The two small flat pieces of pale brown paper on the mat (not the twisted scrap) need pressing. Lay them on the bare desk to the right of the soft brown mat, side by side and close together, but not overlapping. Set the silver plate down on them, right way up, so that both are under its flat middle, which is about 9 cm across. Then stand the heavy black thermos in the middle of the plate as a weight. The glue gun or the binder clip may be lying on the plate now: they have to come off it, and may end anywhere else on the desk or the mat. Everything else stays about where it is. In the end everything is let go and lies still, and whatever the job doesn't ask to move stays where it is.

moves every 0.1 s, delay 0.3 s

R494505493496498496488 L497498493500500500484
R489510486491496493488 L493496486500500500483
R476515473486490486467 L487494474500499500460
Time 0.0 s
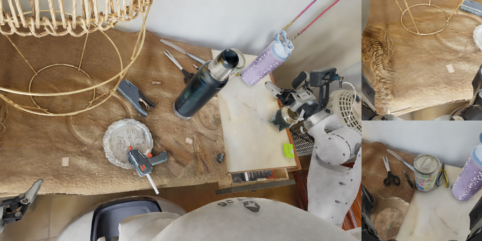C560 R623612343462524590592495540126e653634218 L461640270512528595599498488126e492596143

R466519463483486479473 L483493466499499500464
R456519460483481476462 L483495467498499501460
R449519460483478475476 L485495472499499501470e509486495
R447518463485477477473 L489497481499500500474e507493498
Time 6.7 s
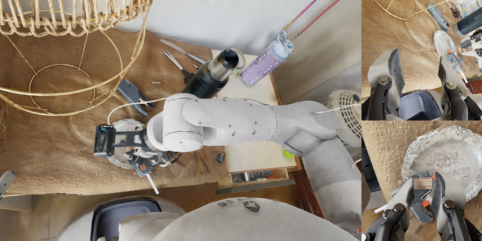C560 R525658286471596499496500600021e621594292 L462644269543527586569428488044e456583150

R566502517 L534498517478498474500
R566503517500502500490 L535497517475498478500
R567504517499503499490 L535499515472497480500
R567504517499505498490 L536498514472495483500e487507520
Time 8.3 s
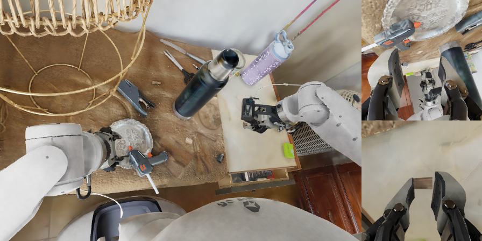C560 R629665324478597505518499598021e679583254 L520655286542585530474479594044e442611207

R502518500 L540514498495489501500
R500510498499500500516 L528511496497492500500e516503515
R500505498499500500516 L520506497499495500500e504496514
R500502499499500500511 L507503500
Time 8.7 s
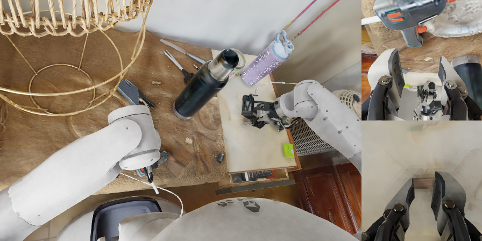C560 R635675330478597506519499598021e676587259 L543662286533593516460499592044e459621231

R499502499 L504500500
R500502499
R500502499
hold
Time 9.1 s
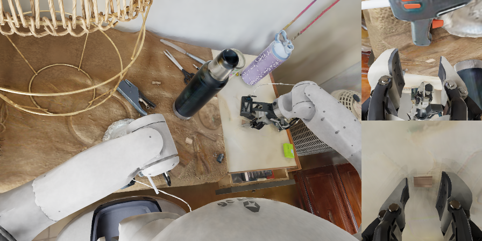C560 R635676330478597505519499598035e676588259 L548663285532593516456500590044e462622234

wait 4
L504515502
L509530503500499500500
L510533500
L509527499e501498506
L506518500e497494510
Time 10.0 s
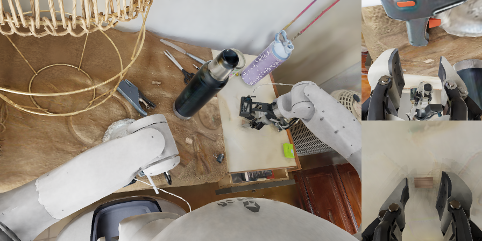C560 R635676330478597504519500598035e676588259 L549666287532593518455499589044e463622235

L502513502
L501508501
L501504500
L501501500500500500460e497496505
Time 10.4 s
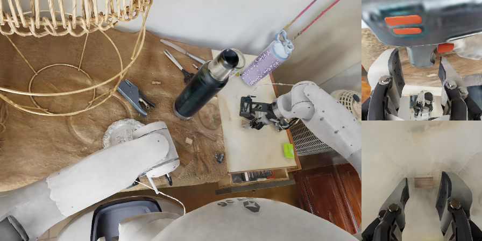C560 R635676330478597504519500598035e676588259 L553676287532593517455500589044e464622236

L501501500500500500460e497495505
L499501500501500500469
L499501500500500500470
L499501499500500500470
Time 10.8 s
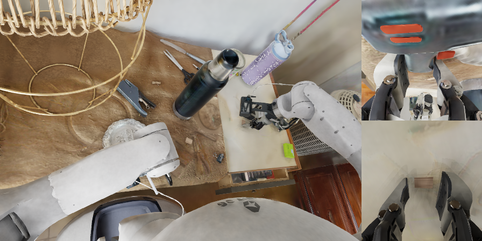C560 R635676330478597504519500598035e676588259 L553678287532593517455500589031e464621237

L499494499
L500487499
L502474501
L502465503e494486517
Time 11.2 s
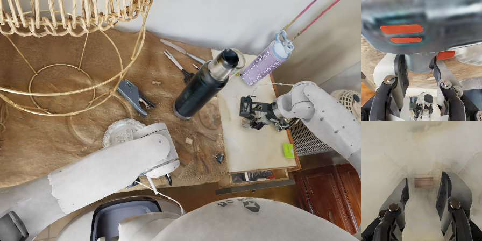C560 R635676330478597504519500598035e676588259 L553677287532593517455499589031e464621238

L502476503e495488514
L500492503
L500499500
hold
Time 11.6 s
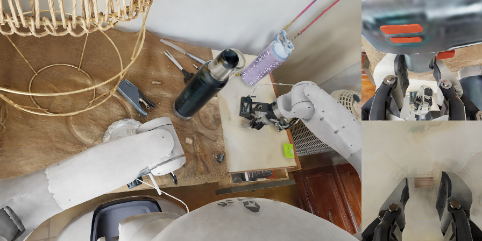C560 R635676330478597504519500598035e676588259 L553668287532593516454500589031e463618241

hold
hold
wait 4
R501489498 L491500499
R502479497501499499500 L481500498
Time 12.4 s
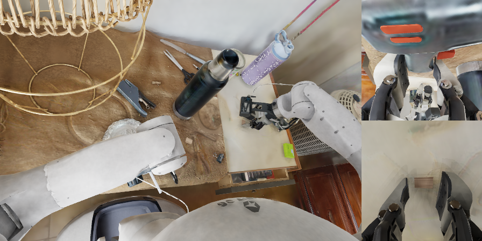C560 R635676330478597504519500598035e676588259 L553667287532593517455499589031e460617241

R491476492504486496500 L465500496
R477478486506473494500 L455499494e460478482
R470485483506467494500 L448500495e457473477
R472490485505467494500 L445500496
R475493484504466493500 L445502494
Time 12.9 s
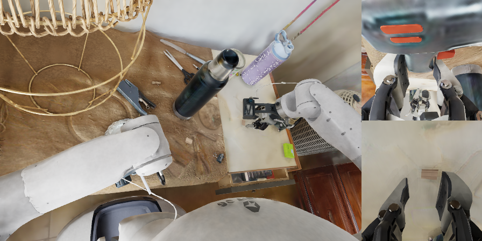C560 R633670326482598504505497600035e677585258 L543667286533593517455500589031e453614237

R478492484504463491500e486449524 L446504494
R478492482503462491500e482452525 L446506494
R479493484503465492500 L445507494
R475495485502466493500 L450509493
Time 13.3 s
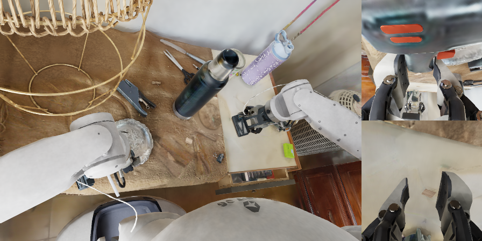C560 R620667319489599504452492587035e674574264 L519667283533593517455499590031e436600225

R470496482500466493500e473474524 L454511495e489480475
R460497480500474495500e467478527 L472517497e497496485
R451497479500482497500 L487522498
R446500481500490499500 L499518497
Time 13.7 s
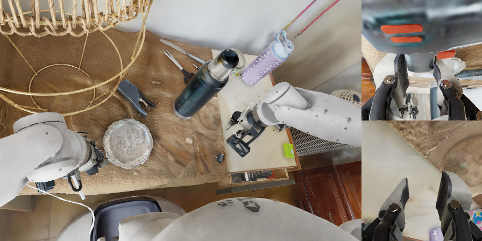C560 R612665314498600504418496557035e667562272 L502670281533593517456499590031e429591215

R443502483500497500500 L500513497
R450503487e452490524 L500507499499500500520
R458503492e453487518 L499503499499500500520
R475502498 L500501499499500500516
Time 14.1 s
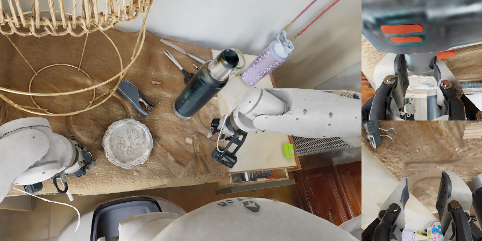C560 R590665305502600503408500539035e650556284 L497676281532593518455499589031e429591212

R483501499
R490500499e485492502
R495499501e490492500
R501499503
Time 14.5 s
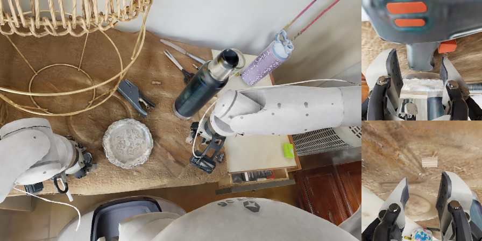C560 R578666303501600503408500538035e637553290 L497677281532593517455500589049e429591212

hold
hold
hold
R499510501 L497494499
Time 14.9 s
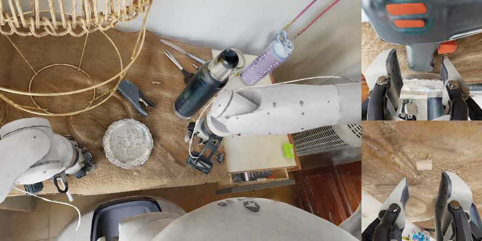C560 R576666302501600503407500538035e633552291 L497677281532593517455500589049e429591212

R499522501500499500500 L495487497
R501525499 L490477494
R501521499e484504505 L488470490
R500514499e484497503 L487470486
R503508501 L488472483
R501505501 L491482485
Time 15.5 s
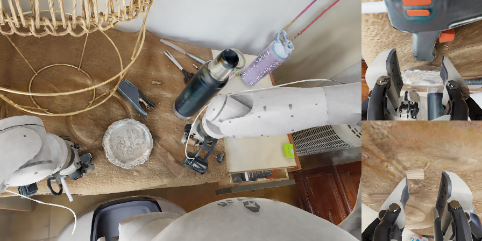C560 R576674303500600503407499537035e631556292 L493669278532593516454501589049e426584209

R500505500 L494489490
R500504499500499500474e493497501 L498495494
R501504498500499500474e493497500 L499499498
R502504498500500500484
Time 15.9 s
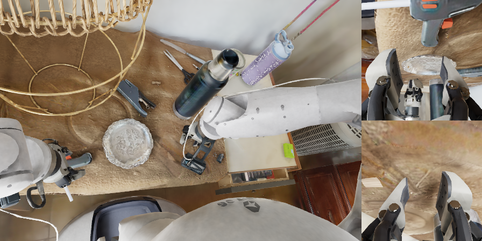C560 R576676304501600503407500537035e627555293 L490661273532593517455500589049e424573205

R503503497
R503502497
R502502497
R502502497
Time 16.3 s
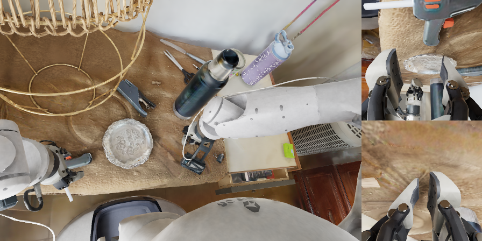C560 R576676304501600504407499536009e626555293 L489660272532593517455500589049e424571204

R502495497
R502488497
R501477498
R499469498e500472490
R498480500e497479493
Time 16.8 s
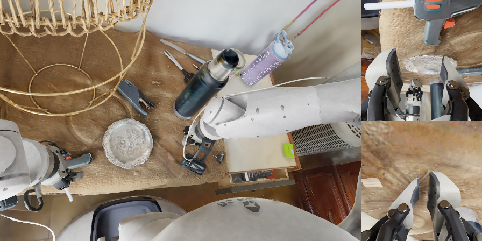C560 R577674303501600504407500537009e627552292 L489660272532593516455500589049e424571204

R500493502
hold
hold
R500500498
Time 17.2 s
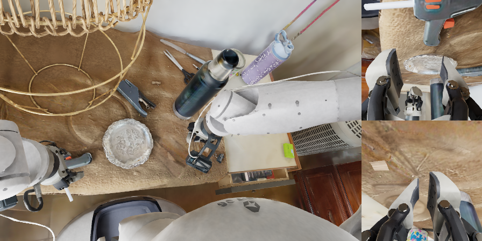C560 R576667303501600504407499537009e627546290 L489660272532593516455500589049e424571204

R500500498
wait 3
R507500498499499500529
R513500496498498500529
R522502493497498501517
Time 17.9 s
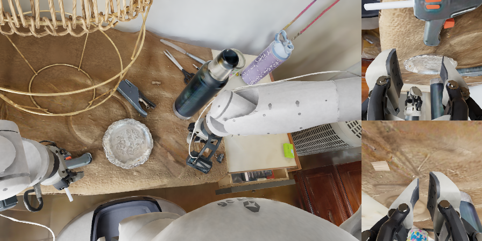C560 R576667303501600504407500537009e628546289 L489660272532593516455500589049e424571204

R527503491497498501500e518493492
R529510490497498501500e514496494
R528515492497497501500
R520518493497499500500
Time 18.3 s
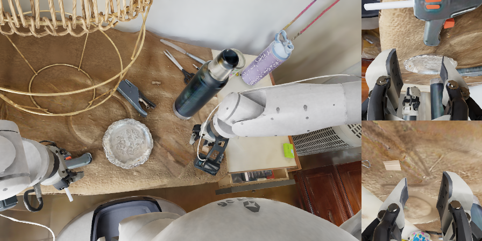C560 R582667301500600501406500533037e632546288 L489660272532593516455500589049e424571204

R511518495
R504513498
R502509500
R501506501
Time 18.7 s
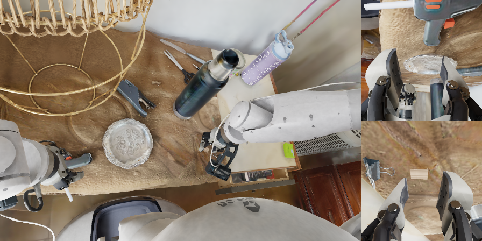C560 R591674297499600497405500530037e636547288 L489660272532593516455500589049e424571204

R501506501
R501504502
R501502502
R501502502
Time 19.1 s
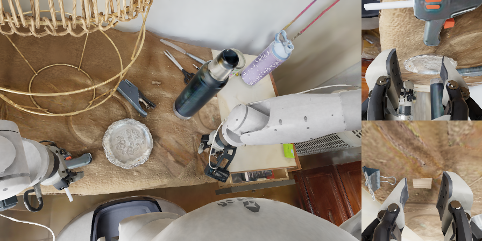C560 R592676297499600496405500530037e636549289 L489660272532593516455500589049e424571204

R501502502
R501502502
R501502502
R501502502
R501502502
R501502502
R501502502
R501502502
R501502502
R501502502
R501503502500499500495
R501505502500499500495
R501504501500500500474
R502503501501500500476
R502502500500500500486
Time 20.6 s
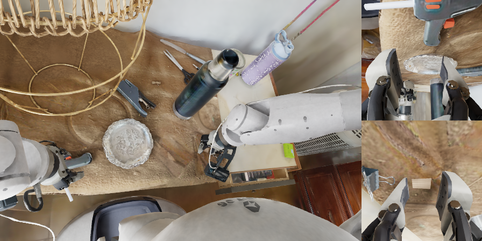C560 R591676297498600496404500530033e636549289 L489660272532593516455500589049e424571204

R502501500500500500490
R502501500500501500490
R502501500500501500490
R502495501
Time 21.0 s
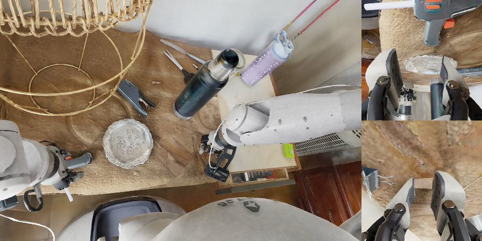C560 R591676297498600497404499529020e636549289 L489660272532593516455500589049e424571204

R502488501
R501477501
R500470502
R499480503
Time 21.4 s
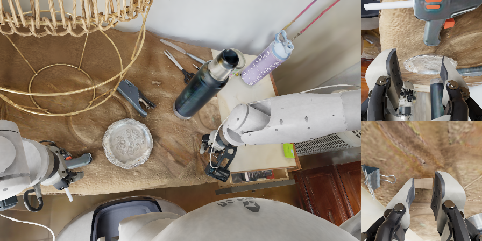C560 R592675297498600496405499530020e637548288 L489660272532593516455500589049e424571204

R499493502
hold
hold
hold
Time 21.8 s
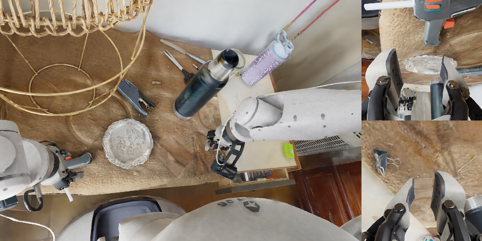C560 R592667298498600497405499530020e639542284 L489660272532593516455500589049e424571204

hold
R507501507501505500490
R514501514501510501490
R525502524501521502490
R531503530501530502490
R533503532501535502490
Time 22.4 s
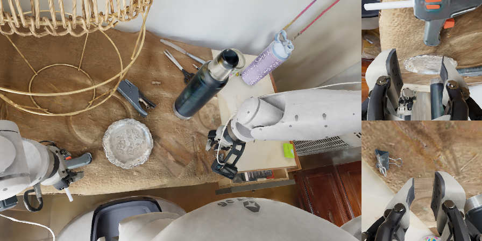C560 R594667299498600497406499534020e641543284 L489660272532593516455500589049e424571204

R532502530500537502490
R532502530500537502490
R531502530500537502490
R532502530499537502490
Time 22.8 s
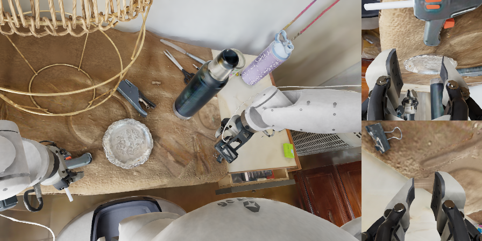C560 R606668310493600498435497576020e651546280 L489660272532593516455500589049e424571204

R534502531498537502490
R536503531498534501490
R536503532499530501490e510514499
R526513522499520500490e507519502
